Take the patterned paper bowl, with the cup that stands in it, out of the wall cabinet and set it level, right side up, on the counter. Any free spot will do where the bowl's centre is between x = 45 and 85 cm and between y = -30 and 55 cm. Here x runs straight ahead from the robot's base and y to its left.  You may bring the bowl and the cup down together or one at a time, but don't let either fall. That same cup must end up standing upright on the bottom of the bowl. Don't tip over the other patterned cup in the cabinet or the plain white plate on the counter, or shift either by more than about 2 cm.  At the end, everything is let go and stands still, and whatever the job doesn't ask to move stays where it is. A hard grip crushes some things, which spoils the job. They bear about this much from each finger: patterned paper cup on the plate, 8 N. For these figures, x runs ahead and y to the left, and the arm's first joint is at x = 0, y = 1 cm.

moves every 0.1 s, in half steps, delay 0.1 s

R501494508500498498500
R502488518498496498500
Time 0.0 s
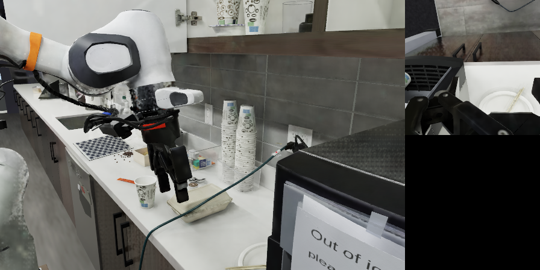C516 R486571386517597486456521587088e362493356

R502468544495488492495
R504450566493482489495
R506426594491476485490
R503410612491472483495
R502402622490470481491
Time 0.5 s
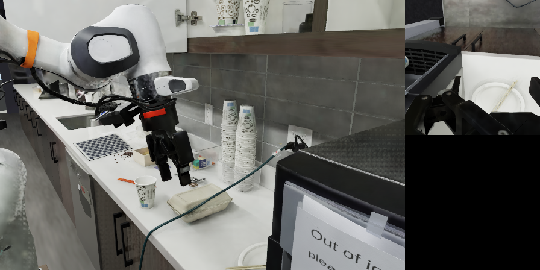C516 R488564398526595484446529579078e363493355

R498400625491470483500
R498402625489472485491
R500404624489472485495
R505406626487472485491
R507406626485470485495
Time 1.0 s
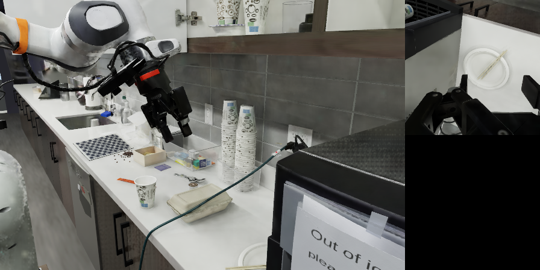C516 R487546422543589486436541565068e366491355

R510406624483470485490
R512404621483468485495
R514402621481468484491
R514402623481466484495
R514402623481466484491
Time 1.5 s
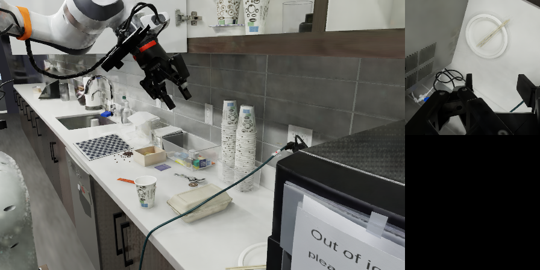C516 R488530445556582490430553548054e373486360

R515402625481466484495
R517400625481466484491
R517400627481466484495
R515400627481466484491
R515402629480466482495
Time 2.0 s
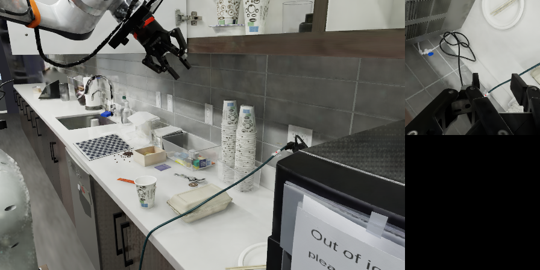C516 R489512468568573498430566527044e382482369

R515402629480468482490
R517402629482468481495
R521402631483468483491
R525402630483468483500
R530406624483472485494
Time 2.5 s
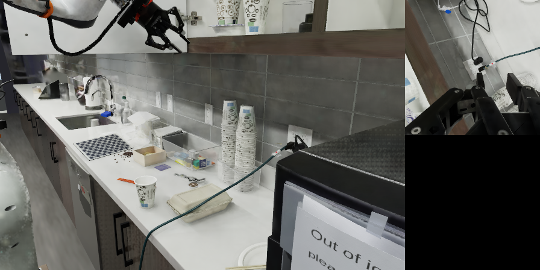C516 R489495492577564508436577506030e393479379

R534412618485476489500
R538416613489482493500
R541418611492486495500
R543424607492488497500
R543430603494488499500
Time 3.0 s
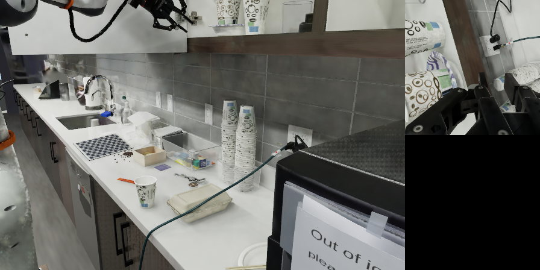C516 R493480511581557513443582493028e408479392

R537448585496490500500
R532462566496492502500
R523478540496496504500
R514486521496498504500
R509490509
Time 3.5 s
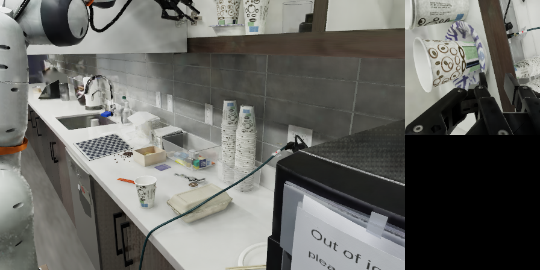C516 R497475523581557516444582490028e420484403

R504490504
R502490500
R502492500
R502494500
R504498502
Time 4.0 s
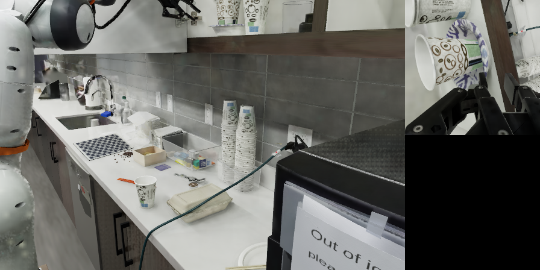C516 R497473523580557516444582489028e421485406

hold
hold
hold
hold
hold
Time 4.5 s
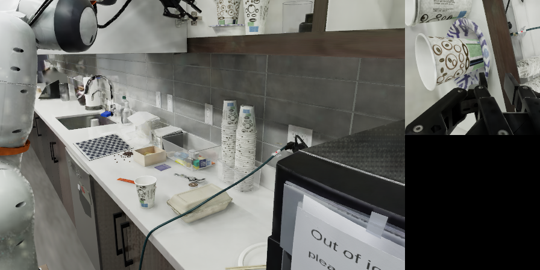C516 R498473523580558516443582489028e422486407

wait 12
R521512510500506500500
R540522521500510500500
R545528530502510500500
R549536536504506504500
R547538532506504503500
R542530525506504503500
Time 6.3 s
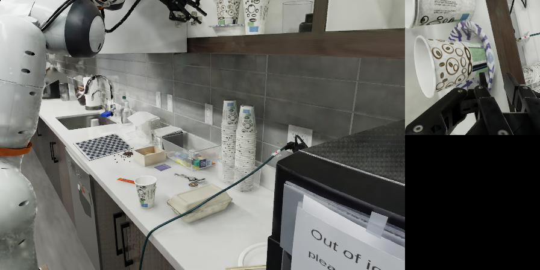C516 R504477525581557511444582489028e425488411

R534522521506502501500
R524512520508500501500
R520510520508500501500
R520510520508500501500
R522512520508500501500
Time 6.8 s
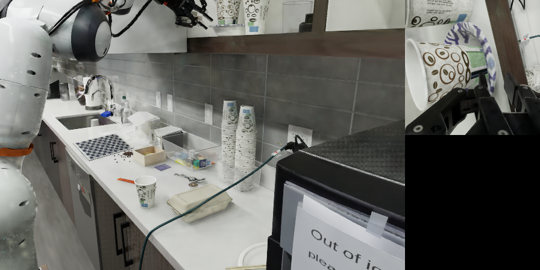C516 R508480525581558509443582489028e427489412

R526516522508500501500
R526516522508498501500
R524514522508498501500
R520510518508498501500
R513508517508500501500
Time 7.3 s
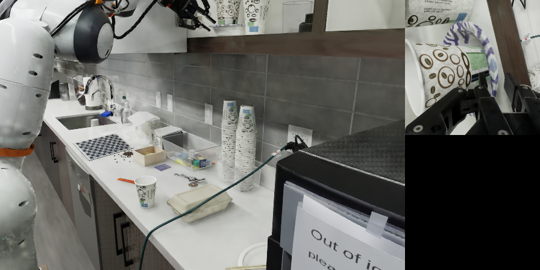C516 R511482526581558509443582489028e428490413

R509506517508500501500
R507506517508500501500
R507506517508500501500
R507506515506500499500
R507504509
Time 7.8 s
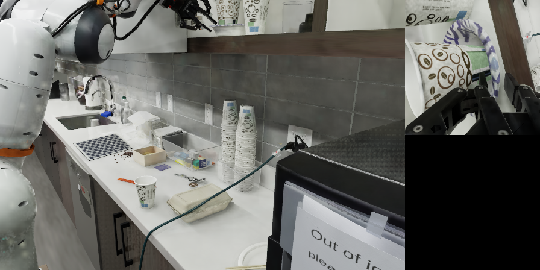C516 R512482527581557511443582491028e429490413

R502502506
hold
R496498500
R496498500
hold
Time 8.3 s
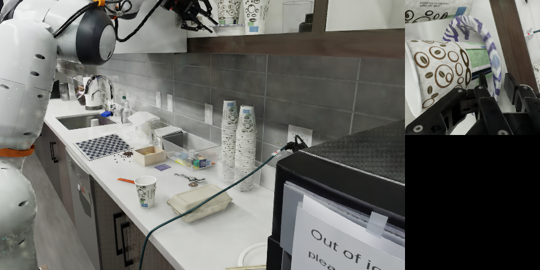C516 R512483528581557512443582492028e429491414

hold
hold
hold
R502500498500500500471
R500500498500500500471
R500500498500500500474
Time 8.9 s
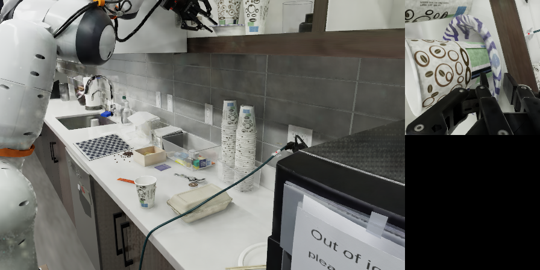C516 R512483528581557512443582492016e429491414

R500500498500500500484
R500500498500500500490
R500500498500500500490
R500500498500500500490
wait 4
R500494498
R500488498
R492478499
R486468499
R480470500
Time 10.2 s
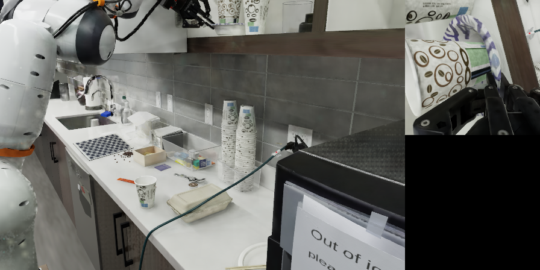C516 R512481528581557512444582493010e429491414

R480476500
R486486499
R494494499494498501490
R500498498494498501490
R502498498492498501490
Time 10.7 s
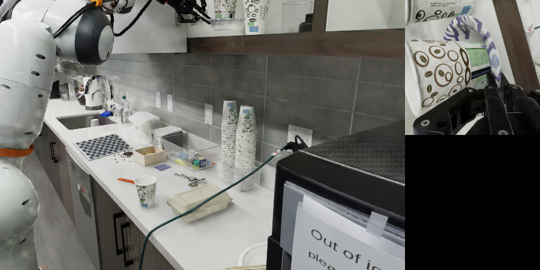C516 R509478528581557513443582494010e428491414

R502498498494498501490
R502498498494500501490
hold
hold
R502502506
R502502504
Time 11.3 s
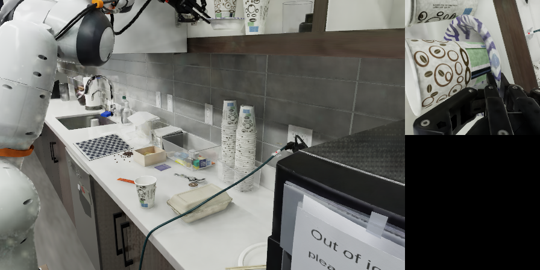C516 R509477528581557511443582492010e428491415

hold
hold
hold
hold
hold
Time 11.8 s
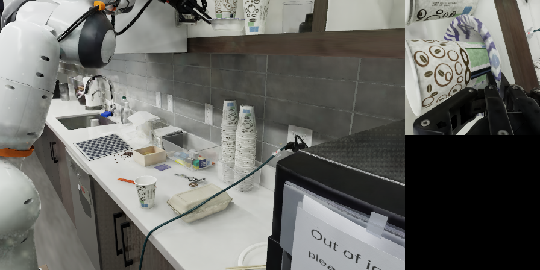C516 R509477528581557512443582492010e427491415

hold
R489500493
R479498488
R452498474
R427498462
R426502460
R420506451500502498490
R415512443
R419516445
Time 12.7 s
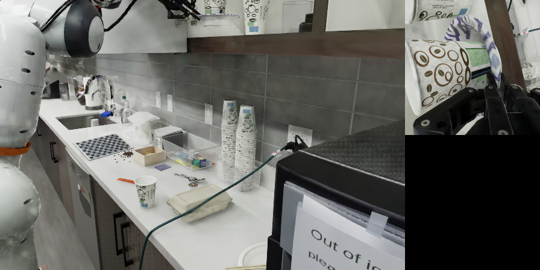C516 R497475524581557512444582490010e422487409

R413518443
R411520441504504498490
R419522445504504498490
R423532442506504496490
R425544438506504496490
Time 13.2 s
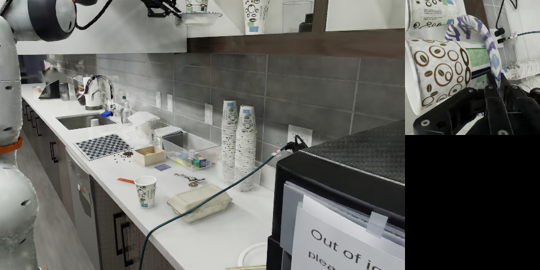C516 R482474517582556512445583489009e412481398

R435550441506504498490
R453570438504506498490
R471586436504506498490
R483600437506506498490
R499610440506506499490
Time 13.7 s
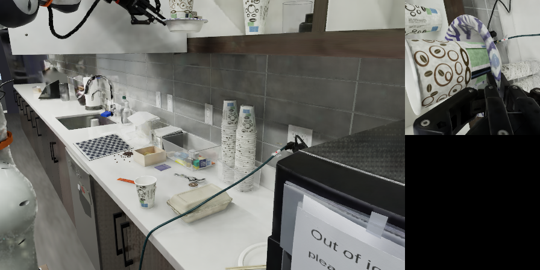C516 R472483510583555512446583489009e402479388

R507614441506506499490
R513614443506506499490
R510592453506506501490
R510592453508506501490
R508594455508504501490
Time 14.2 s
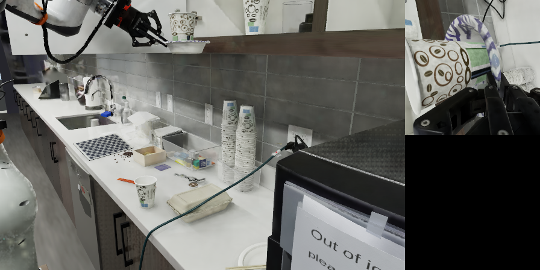C516 R475499504583554510447584489009e395478380

R510604453508504501490
R508588457508504501490
R510588457508504501490
R510590455508504501490
R514598453508504499490
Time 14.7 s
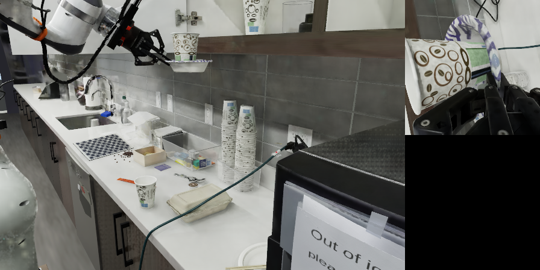C516 R477513499583555511446583489009e392479376

R513582459506504499490
R514582457506506498490
R516584456508506497490
R518594454508504497490
R515578461508504497490
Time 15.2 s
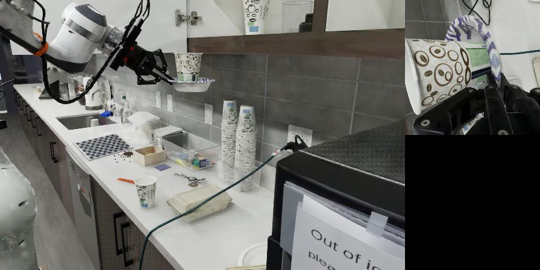C516 R479528495582556510445583490009e390479375

R515580459508504497490
R514582457508504497490
R518592454508504497490
R515576459506504498490
R514580457506504499490
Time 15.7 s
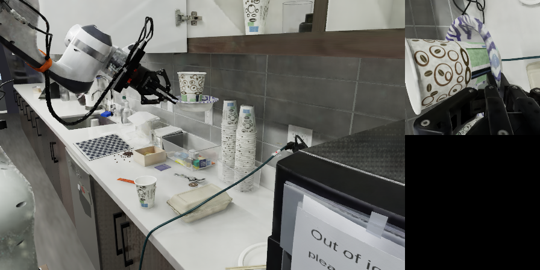C516 R482543490583555509445583490009e390479375

R515582459508504499490
R516594456508504499490
R513580461508504499490
R513584461506504499490
R513588463506504499490
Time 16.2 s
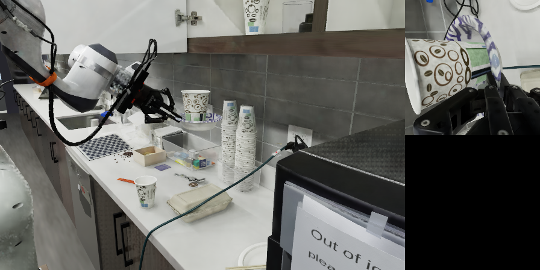C516 R485555485583555509446584491009e390479376

R513600463506504499490
R509586469506504501490
R509590469506504503490
R511594467506504503490
R513602463506504501490
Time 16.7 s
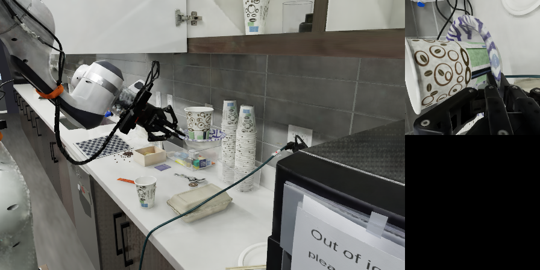C516 R487568481584554508447584491009e393479379

R509590467506504503490
R507594467506504503490
R507596467506504503490
R509606465506504503490
R505590469506504505490
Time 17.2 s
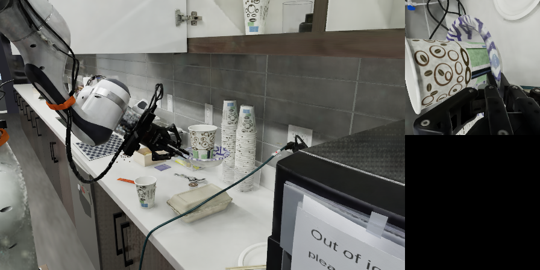C516 R490583476585553509448585491009e399478384

R505592469506506505490
R503594470506506503490
R505604467506506503491
R501590470504506504491
R500594472504506504491
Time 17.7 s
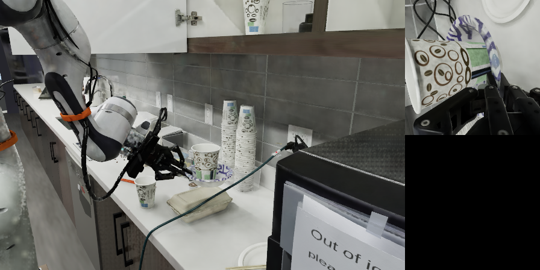C516 R492598473584553509447585492009e409479390

R500596474504506504491
R500604476506506503491
R498586480506506505491
R498590482506506505491
R499594486506506505491
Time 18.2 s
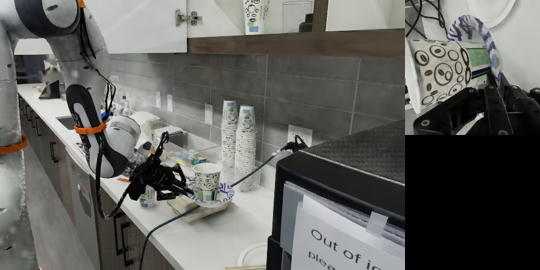C516 R493612470584553508447585492009e422482397

R499604486506506503491
R497586488504506506491
R495592490504506506491
R495594492506506505491
R495598492506504505491
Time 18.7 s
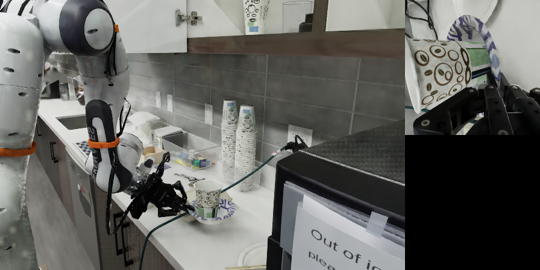C516 R494626470585553508448585492009e435489404

R493586491506504505491
R493578491504506506491
R493566493504506504491
R491556493506506503491
R491550493506504503491
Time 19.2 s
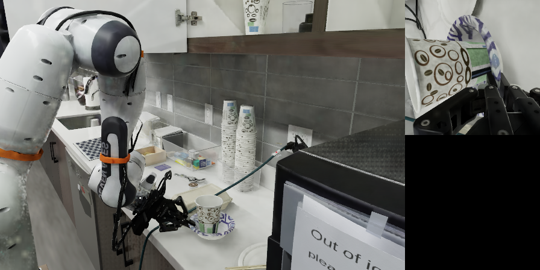C516 R494638470584553508447585491009e445497410

R491542491506504503491
R491534489506504503491
R491530489506504503491
R491526489506504503491
R491526489506504503491
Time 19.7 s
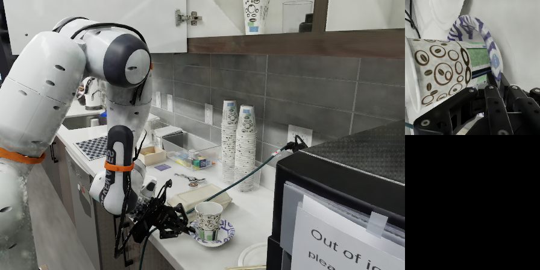C516 R494644470584553508447585491009e449501413

R491528489506506503491
R491522489506506503491
R491518489506504503491
R491512489506504503491
R491508487506504503491
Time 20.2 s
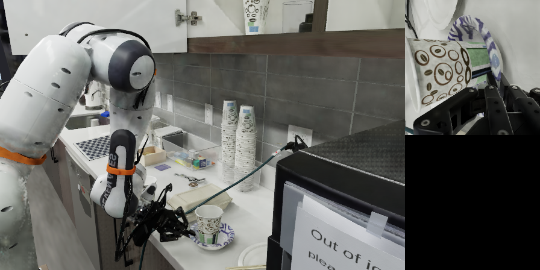C516 R494646470584553508447584492009e450503415

R491506487506504503491
R489506487506504503491
R489506487504504504491
R491504487
R493502491
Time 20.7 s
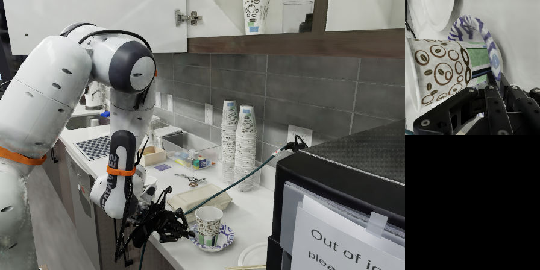C516 R494647470584554508446584495009e451503415

R493502491
R493502491
R493500491
R495500492
R498500496
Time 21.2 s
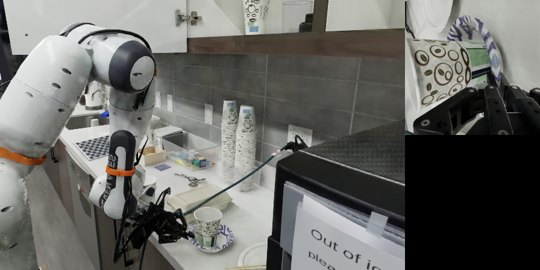C516 R493647469584554508446584495009e450503415

hold
hold
hold
R502498500500500502517
R502498500500500502517
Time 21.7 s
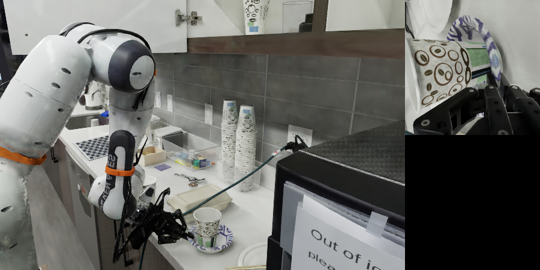C516 R493647468584554508446584495009e450503415

R500498500500500500516
R504494502500500498508
R504492504
R504492504
R504494504
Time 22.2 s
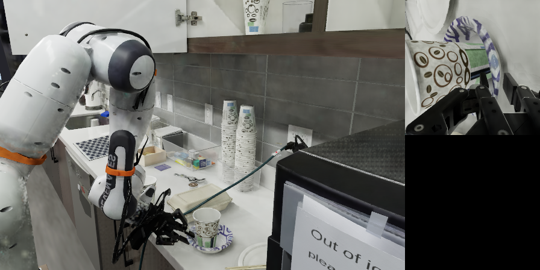C516 R493648468583555508445583495026e450503414

R504496504
R502496502
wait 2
R490492501
R480486500
R458470498
R435454493
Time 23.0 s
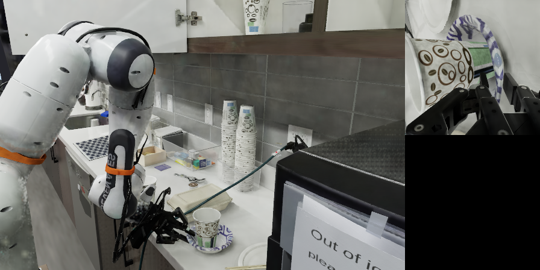C516 R492647468583555508445583495026e448501414

R423432492
R421416489
R439416489
R453426488
R473450488
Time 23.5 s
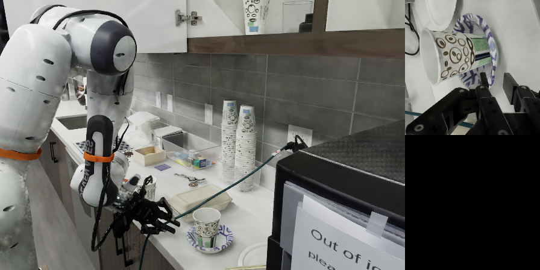C516 R479635468584554508446584497026e439494411

R485472491
R491488493
R492498497
R492500499
R492502501
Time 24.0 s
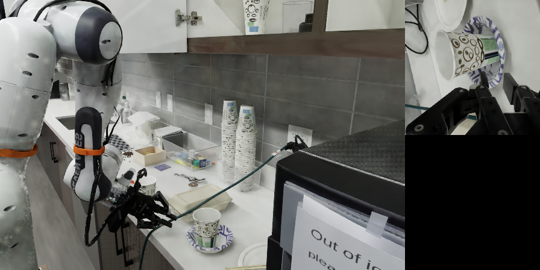C516 R478632467584553508447585496026e434490409

R494500501
R496498502
R498498502
hold
hold
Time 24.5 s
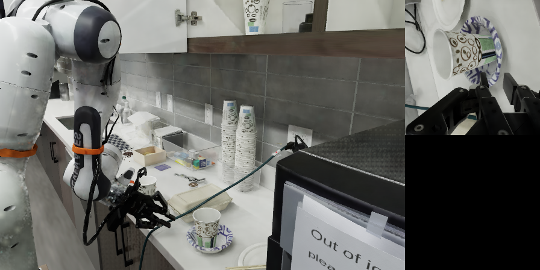C516 R477632467584554508446584495026e434490408

hold
hold
hold
hold
hold
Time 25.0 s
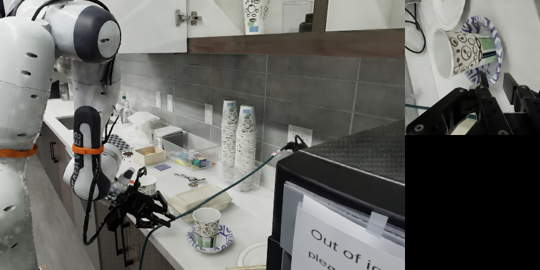C516 R477632467584554508446584495026e433490408

hold
hold
hold
hold
hold
